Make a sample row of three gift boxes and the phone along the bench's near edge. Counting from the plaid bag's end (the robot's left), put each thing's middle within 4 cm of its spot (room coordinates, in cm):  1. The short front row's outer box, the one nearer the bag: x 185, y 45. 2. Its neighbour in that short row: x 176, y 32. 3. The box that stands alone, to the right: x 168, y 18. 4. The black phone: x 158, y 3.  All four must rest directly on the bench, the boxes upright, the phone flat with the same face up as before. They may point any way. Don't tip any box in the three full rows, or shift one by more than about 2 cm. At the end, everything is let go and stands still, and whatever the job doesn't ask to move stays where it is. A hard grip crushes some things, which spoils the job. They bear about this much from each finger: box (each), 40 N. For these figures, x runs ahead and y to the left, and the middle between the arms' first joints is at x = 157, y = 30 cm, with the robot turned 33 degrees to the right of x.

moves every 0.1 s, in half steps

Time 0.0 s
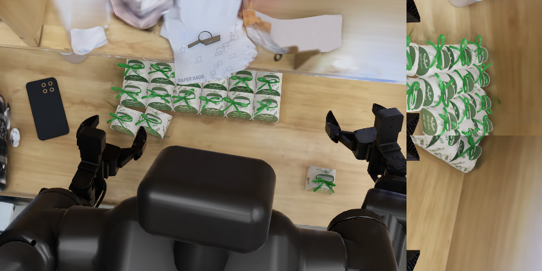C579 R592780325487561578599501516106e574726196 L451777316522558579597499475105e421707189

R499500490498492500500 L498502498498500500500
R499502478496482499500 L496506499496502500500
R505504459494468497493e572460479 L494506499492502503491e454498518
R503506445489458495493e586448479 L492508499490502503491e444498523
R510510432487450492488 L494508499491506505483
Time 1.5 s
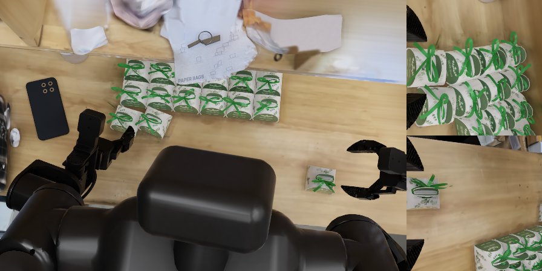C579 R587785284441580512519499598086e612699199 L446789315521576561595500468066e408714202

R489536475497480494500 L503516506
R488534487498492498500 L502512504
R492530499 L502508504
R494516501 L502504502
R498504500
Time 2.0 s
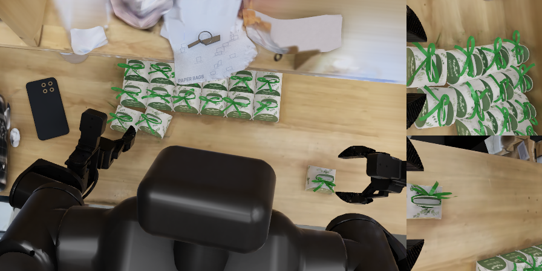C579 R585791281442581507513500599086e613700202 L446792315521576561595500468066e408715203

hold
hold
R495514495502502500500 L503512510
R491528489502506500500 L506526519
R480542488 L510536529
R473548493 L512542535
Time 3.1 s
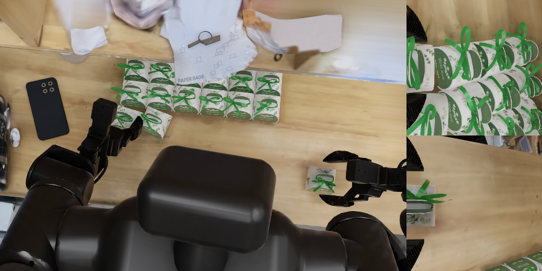C579 R578803281442581510515499599086e609706203 L449804325521576561595500468066e411723213

R496504500 L502502504
hold
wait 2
R500502500500502500492 L500500500500498500492
R500500500500502500492 L500500500500498500492
R500500500498500500484 L500500500500500500484
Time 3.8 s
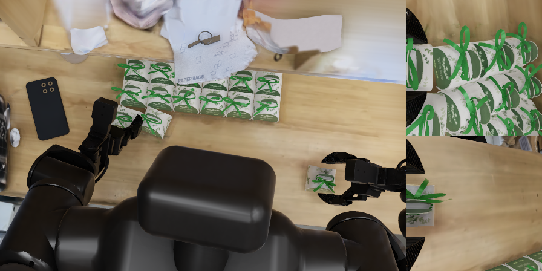C579 R578804281442581510516500599079e609706203 L449804325520576561595500468059e411724213

R500500500500500500484 L500500500500500500484
R500500502500500500484 L500500500500500500484
R500500500500500500484 L500500500500500500484
R502500500500500500484 L500500500500500500492
R502500500500500500484 L500500500500500500492
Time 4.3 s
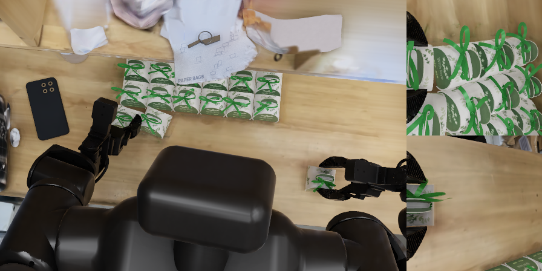C579 R578804281442581510516500599054e609706203 L449804325521576561595500468055e411724213

R500500500500500500484 L500500500500500500492
R500500500500500500484
R500500500500500500484
R500500500500500500492
R500500500500500500492
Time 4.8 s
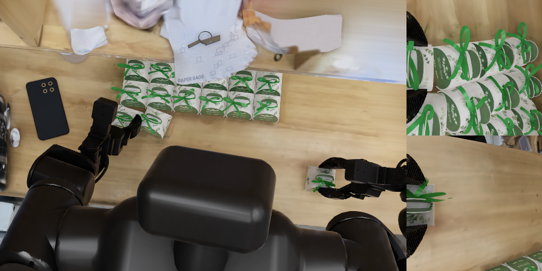C579 R578804281442581510516500599050e609706202 L449804325521576561595500468055e411724213

R496476499500500500492 L497476494
R490452499 L497452490
R484450500 L493448489
R482460500 L492460487
R488478500 L493480491
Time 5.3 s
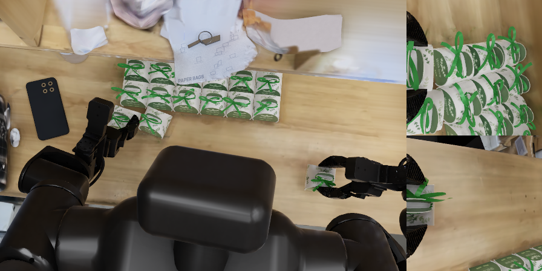C579 R575795281442581510516500599050e610703199 L449795323521576561595500468055e410721210

R494490501 L496492497
hold
hold
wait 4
R478500499 L495500489
R458500499500502500490 L491500475
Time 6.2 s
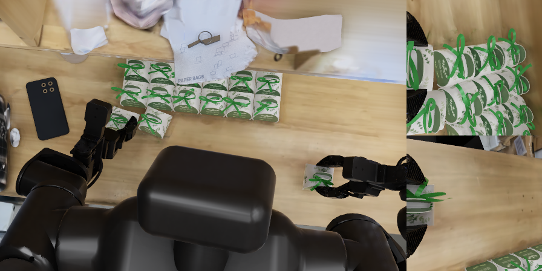C579 R572794281442581510517500599050e609703198 L448794321521576561595500468055e409719207

R417500498500504502490 L484502456
R391500498500506502490 L477500442
R369496496500504502490 L468502421
R361494499500504502490 L464502410
R355490502502506504490 L464504408
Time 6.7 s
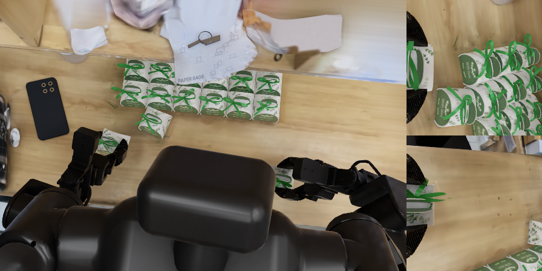C579 R545795280444582513523500597050e600710195 L441793304521576562595500468055e407705195

R355492502502506504490 L467504413
R359492500500504504490 L471510427
R365492501500504504490 L476518438
R391502502 L485528464
R413512501500502504490 L492536481
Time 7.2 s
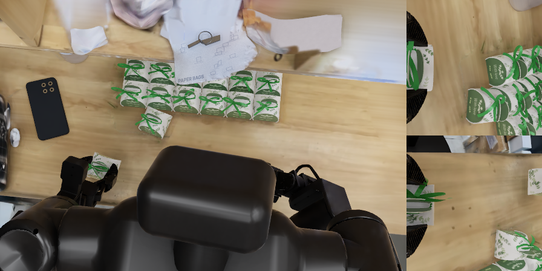C579 R515795280444581516527500596050e587721197 L435797290520576561595500468054e407694187

R458532501 L499534494
R482544498 L502530500
R500542500 L504524501
R500532500 L504520500e493512511
R500516502502500500528 L502510502500500500523e491506509
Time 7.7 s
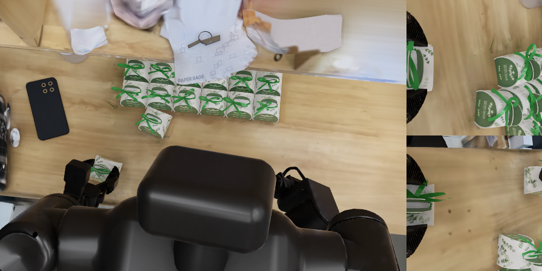C579 R511803280443581516528500596052e584723198 L435803290520576561595500469056e407697189

R500506502500500500528 L502504500500500500523
R500502500500500500522 L502502500500500500518
R500502500500500500509 L502502500500500500507
hold
hold
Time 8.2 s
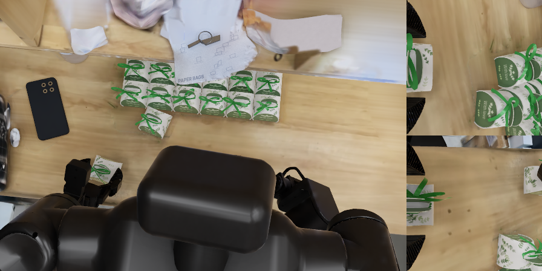C579 R511804280443581516528500596076e584724198 L435804290520576561595500469076e407697189

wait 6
R500480504 L500490500
R501460506 L500478498
R503426512 L500462496
R505404511 L498452496
R528408513 L500442498
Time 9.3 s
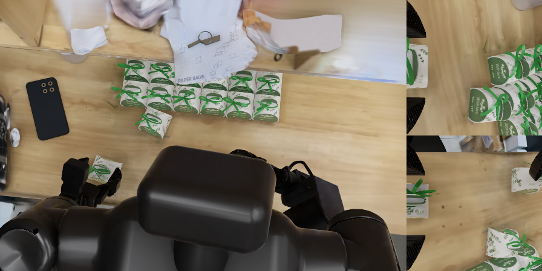C579 R513789282443581516528501596076e586722198 L436796289520576561595500469076e406692187

R550424510 L502434498
R591456503 L511442505
R617476499502502502500 L518452512500502500500
R639494497 L533466526
R645500496 L543476535500504500500
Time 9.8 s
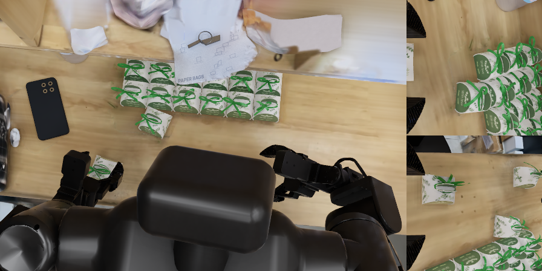C579 R536779283440578517528500596076e596710192 L440784292520577561595501468076e405690187

R644500494500504498500 L561488549502506498500
R642498494 L567496556502506498500
R644500494500504498500 L572498558502506498506
R640498494 L572498560502506498506
R640498494500504498500 L567500554502506498506
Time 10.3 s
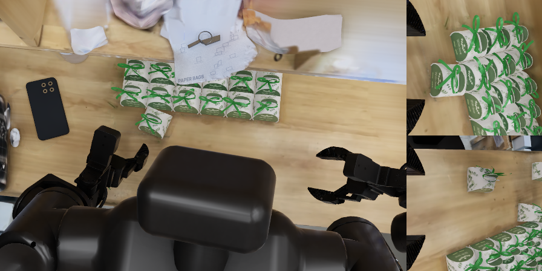C579 R570777282439577519529500596076e602701188 L456785305523577559593501463080e406708198

R638498495 L561500551502506498500
R636498495500504500500 L547510540
R633496497 L536516534
R613496498 L523526519
R593496500500502500500 L512528513
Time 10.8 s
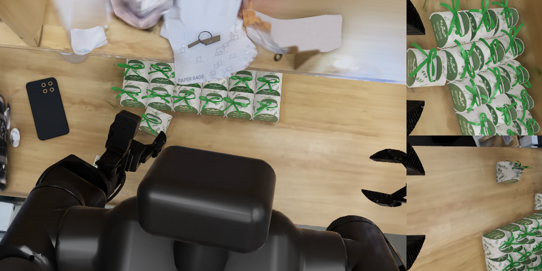C579 R600776280439577520531500595076e608699193 L465789313524577559592501461082e410719207

R563498500 L505524507e496506513
R542500501 L503516506
R518498500 L502508502
R506498499
R502498500
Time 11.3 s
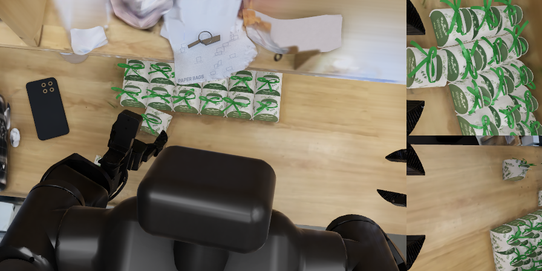C579 R608776280439577520531500595076e610699196 L465792314524577559592501461082e410721209

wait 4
L505512509
L509524521
L512534531
L514540534
L512536529
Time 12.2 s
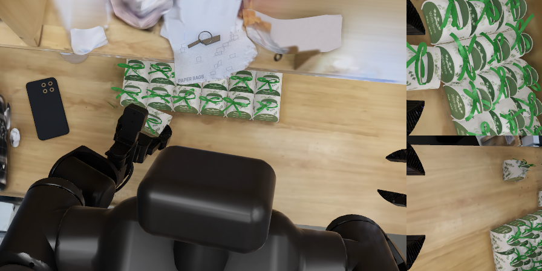C579 R608776280439577520531500595076e610699196 L468799320525577559592500461082e412725215

L509528525
L506520519
L508516515
L505510509
L502502504
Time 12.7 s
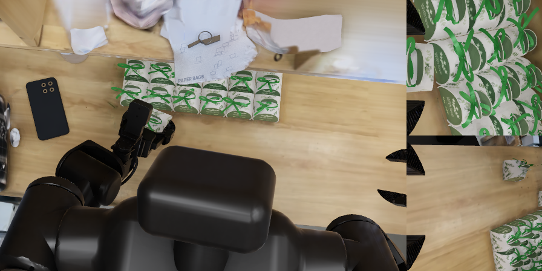C579 R608776280439577520531500595077e610699196 L469804323525577559592500461082e414728219

hold
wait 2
L500500500500502500492
L500500500500502500492
L498500500500500500484
L498500502500500500484
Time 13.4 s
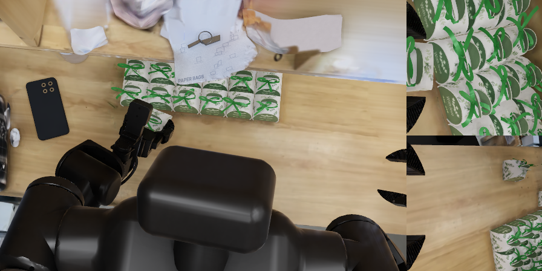C579 R608776280439577520531500595077e610699196 L469804323525577559592500461071e414728219

L498500502500500500484
L498500500500500500484
L498500500500500500484
L500500500500500500484
L500500500500500500484
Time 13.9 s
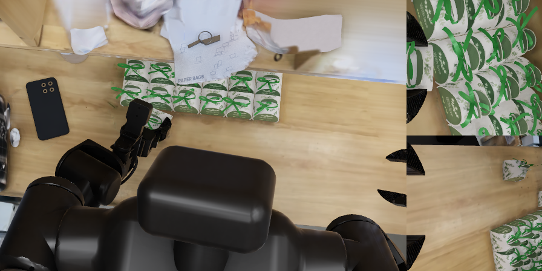C579 R608776280439577520531500595077e610699196 L469804324525577559592500461055e414728219

L500500500500500500492
L500500500500500500492
L499476494500500500492
L501452490
L502450488
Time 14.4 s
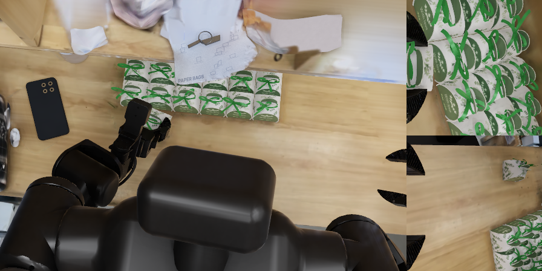C579 R608776280439577520531500595077e610699196 L469798322525577559592500461055e414727217

L504460485
L502480488
L501492496
hold
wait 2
L503498479
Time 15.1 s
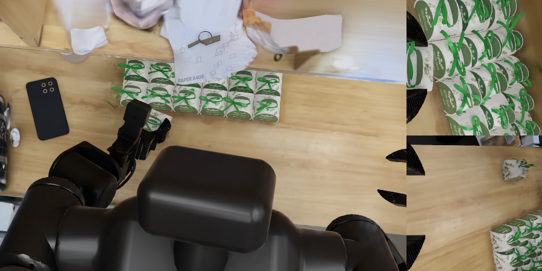C579 R608776280439577520531500595077e610699196 L470794320525577559592500461054e413725214

L507498457
L514500418
L519502391
L522504372
L522504370
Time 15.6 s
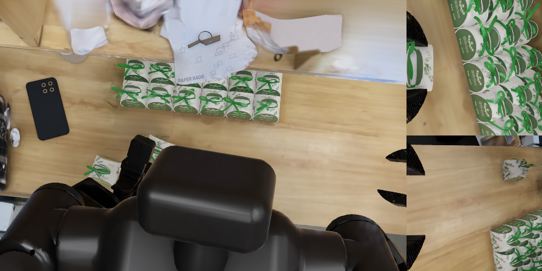C579 R608776280439577520531500595077e610699196 L472793298524576560592501461054e410713201

L521512391
L517524413
L508536455
L503546479
L502538498
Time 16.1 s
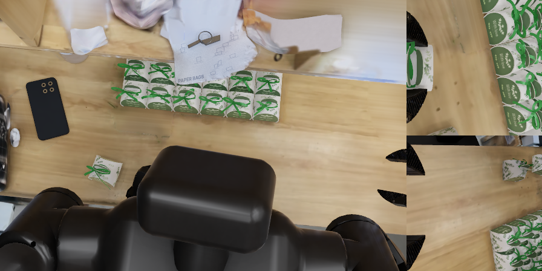C579 R608776280439577520531500595077e610699196 L475801284525577559592500461054e408706195

L502530500
L502516502502500500523
L502506502502500500523
L502502500500502500518
L504500501500502500507
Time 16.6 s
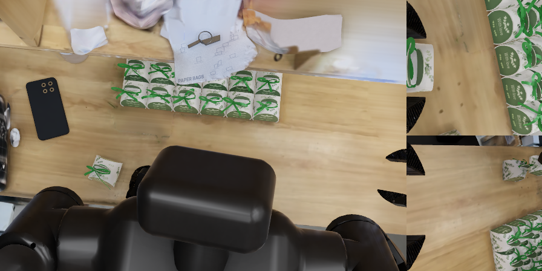C579 R608776280439577520531500595077e610699196 L475804284525577559592500461075e409708195

L502498502
hold
hold
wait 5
L500478498
L500456496
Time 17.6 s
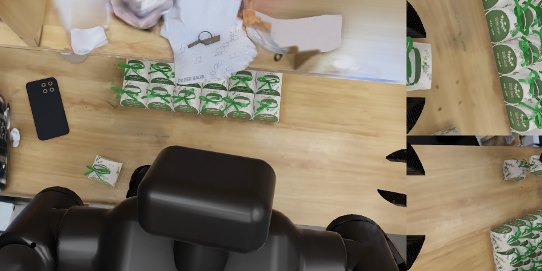C579 R608776280439577520531500595077e610699196 L475801284526577559592500460076e408706195

L494424499500498500500
L488404500
L462416515500488498505
L433442529498480500505
L395476545496474502510
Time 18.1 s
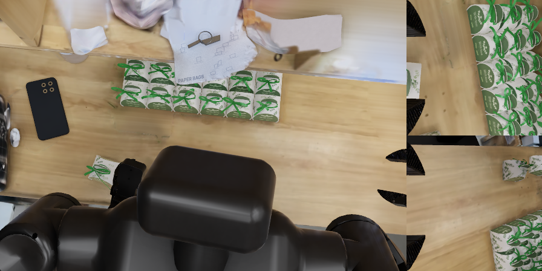C579 R608776280439577520531500595077e610699196 L466783287521577560595499469080e406698190

L376492558498470502507
L361502564499466504511
L363500566499466504508
L361498568499466504511
L363498568498466502508e506552532
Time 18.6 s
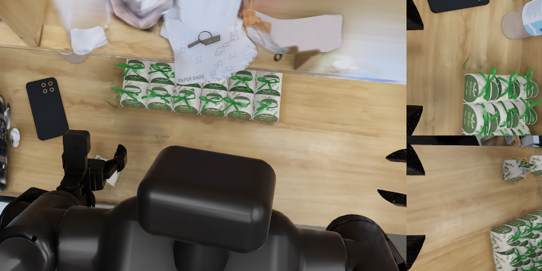C579 R608776280439577520531500595077e610699196 L434784302503580560600499497094e413703190

L364502570498466502510e494558547
L362508570499468504507
L372526570500470502507
L382544569500472500500
L406552554498476500500e480542565
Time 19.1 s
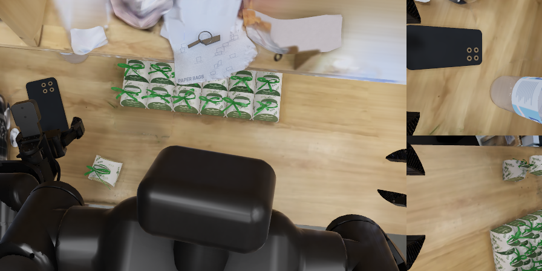C579 R608776280439577520531500595077e610699196 L403791318487581557597500523104e412718204

L425550546498482500500e477528557
L453538530498488498500
L470526522500492498500
L487512512
L494504503
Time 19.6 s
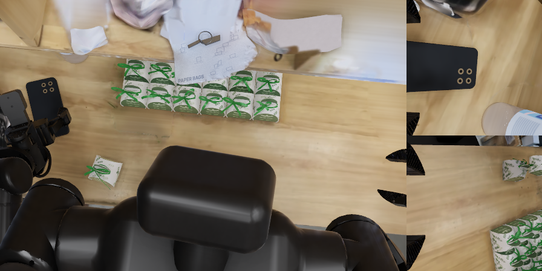C579 R608776280439577520531500595077e610699196 L394798323483582554595500530104e409722213

hold
hold
L494514515
L490530530
L486550546500502500500
L483562557
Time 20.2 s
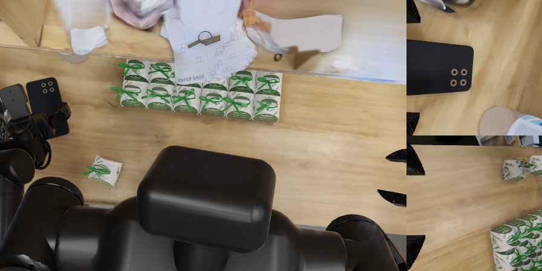C579 R608776280439577520531500595077e610699196 L391805330483582555595500530104e408725218

L487558544
L494548529
L498538512
L499528506
L500516502
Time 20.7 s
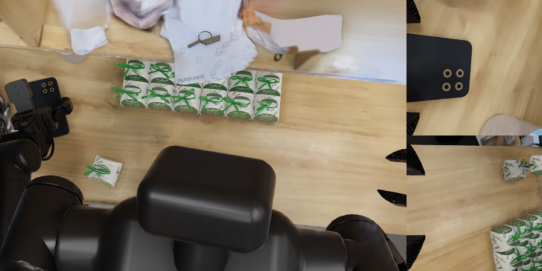C579 R608776280439577520531500595077e610699196 L390815335483582555596500530104e408728226

L500506500
hold
hold
L500500500500502500460
L500500500500502500460
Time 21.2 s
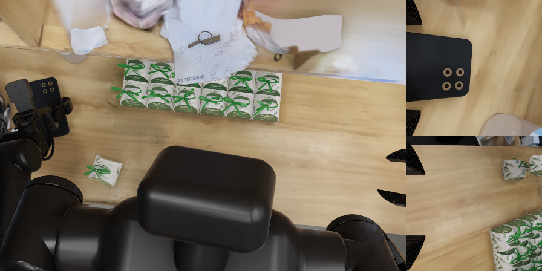C579 R608776280439577520531500595077e610699196 L390816336484582555596500529094e408728226

L498500498500500500460
L500500496500500500460
L498496500500498500460
L498496500500500500460
L502480502
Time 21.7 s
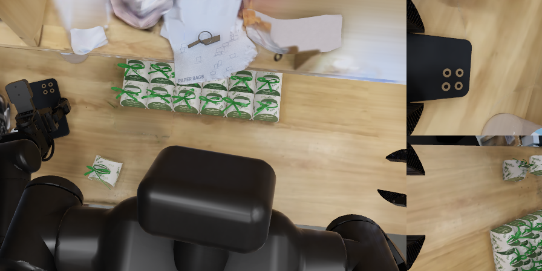C579 R608776280439577520531500595077e610699196 L390815335484582554596500529087e408727226

L502464500
L504438500
L508422497
L516408496
L523404491
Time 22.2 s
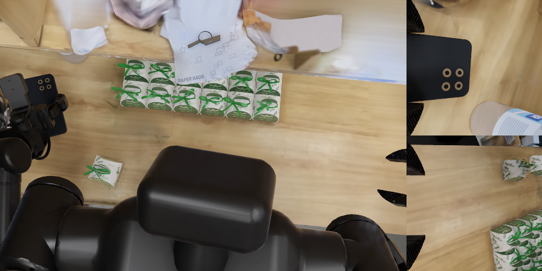C579 R608776280439577520531500595077e610699196 L394798333484583554596500529087e407726222

L521414491
L515428494
L510450497
L506466499
L502482502
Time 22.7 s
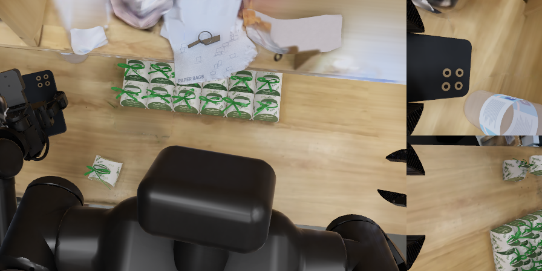C579 R608776280439577520531500595077e610699196 L397786331483582554596500529087e409726220

L500490504
L500494504
L500496504
L500496502
L500496502
L500496502
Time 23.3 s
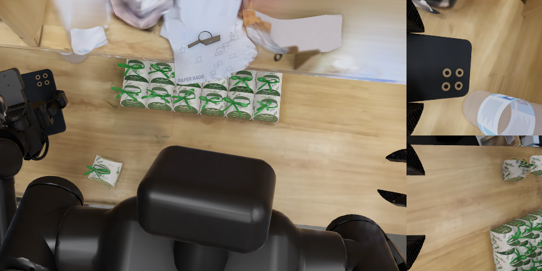C579 R608776280439577520531500595077e610699196 L397785331483582555596500529087e409726220

hold
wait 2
L522498495500506500490
L541498489500514500490
L578500478500528500490
L597498472500538502490
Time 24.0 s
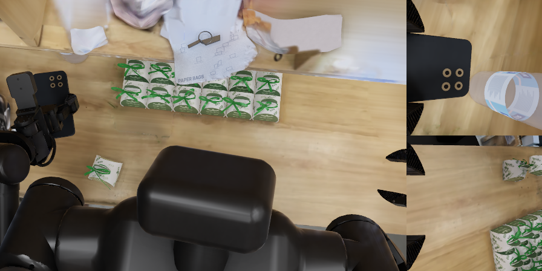C579 R608776280439577520531500595077e610699196 L408783329491581557599500515087e407723217

L620500463498546500490
L626500460498548500490
L632498459498548500490
L632498457498548500490
L632498459500548500490
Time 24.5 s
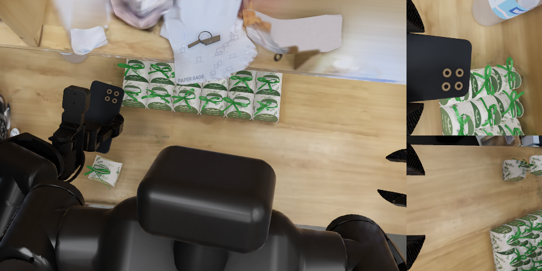C579 R608776280439577520531500595077e610699196 L440782320515582556596501473087e398716216

L632498459500548500490
L634496459500548498490
L632494463500550500490
L632496463500550500490
L633492465500548500490
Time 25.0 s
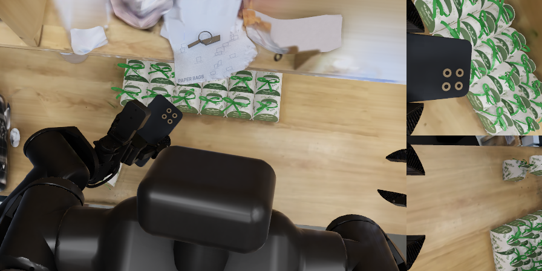C579 R608776280439577520531500595077e610699196 L473782310537582544576500435087e393718231

L630494462500546500490
L632492463502544498490
L630496458500542498490
L629496454500540500490
L627496454502534500490
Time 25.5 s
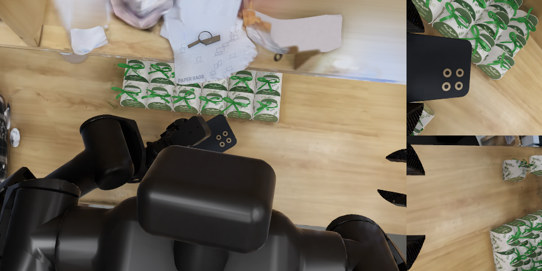C579 R608776280439577520531500595077e610699196 L505781300550582527548500412087e406729252

L627498450502532498490e584534572
L622502444500530500490e589528565
L620504445500528502490
L622502442500526500490
L620504443500526500490
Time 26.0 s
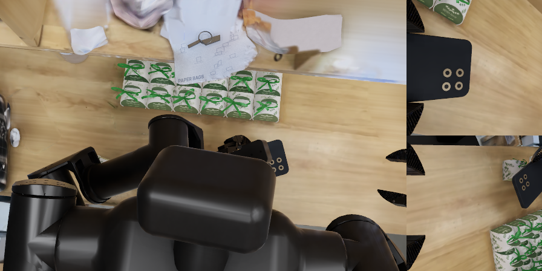C579 R608776280439577520531500595077e610699196 L537781286556582514525500403087e430736265

L616514443500526500490
L616522445500524502490
L593550454502520502490e569484552
L576570462502516500490e546480549
L531604486503510506490
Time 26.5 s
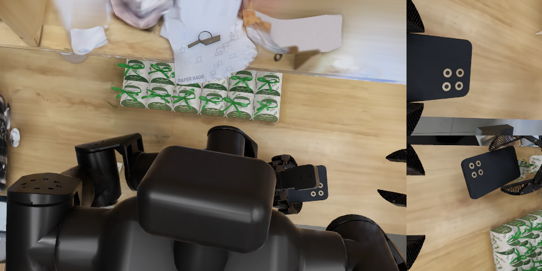C579 R608776280439577520531500595077e610699196 L562791275558581504508500400087e448734275

L511610493
L496600497
L492582497
L496556499
L498540498
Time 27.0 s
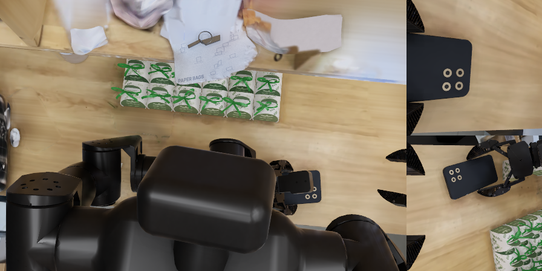C579 R608776280439577520531500595077e610699196 L562811275557582504507500400087e449734276

L501528496
L500526496
L499518494
L500508496
L500502496
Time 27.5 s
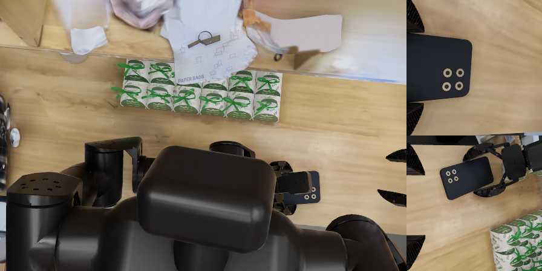C579 R608776280439577520531500595077e610699196 L562815274557582504507500400087e450734275

L500502496
L498502496
L498502496
L500502496
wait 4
L498502498500500500518
L498502500500500500518
L500500500500500500516
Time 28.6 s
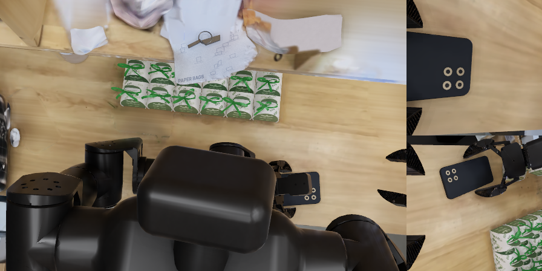C579 R608776280439577520531500595077e610699196 L562815274557582504507500400099e450734275

L500500502500500500509
hold
hold
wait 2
L500480502
L500462502
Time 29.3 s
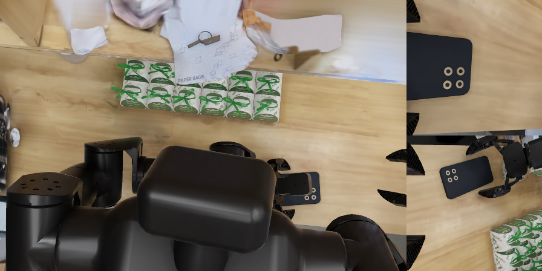C579 R608776280439577520531500595077e610699196 L562813274557582504506500400105e449734275

L500426502
L494404501
L494386503
L488382503
L490398499
